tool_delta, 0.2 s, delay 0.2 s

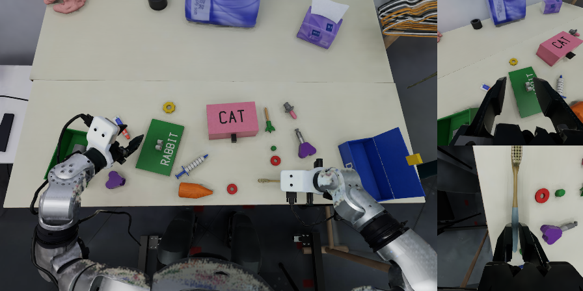R 238 638 81, -12 99 11, 4 -11 99, 11. L -193 553 187, 43 55 71, 85 0 -52, 45. Camera 691, 3 96 27, 100 -3 0

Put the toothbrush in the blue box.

R450509477484491535489 L500500500500500500501
